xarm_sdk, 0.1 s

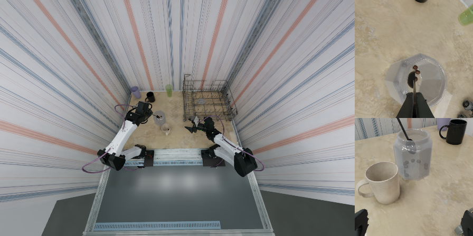R 220 -87 178, 42 86 -28, 90 -44 -1, 80. L 285 236 249, 66 3 -75, 51 -75 42, 3. Camera -167 -2 954, 49 0 -87, -1 -100 -1
right.set_servo_cartesian([220.1, -87.2, 178.1, -177.7, -74.0, 61.6])
right.set_gripper_position(746)
left.set_servo_cartesian([284.5, 236.0, 249.2, 151.0, -30.5, 49.9])
left.set_gripper_position(24)

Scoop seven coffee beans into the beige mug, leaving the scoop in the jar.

right.set_servo_cartesian([220.0, -87.2, 178.0, -177.5, -74.0, 61.3])
right.set_gripper_position(751)
left.set_servo_cartesian([279.3, 235.4, 287.1, 143.5, -29.7, 45.2])
left.set_gripper_position(0)
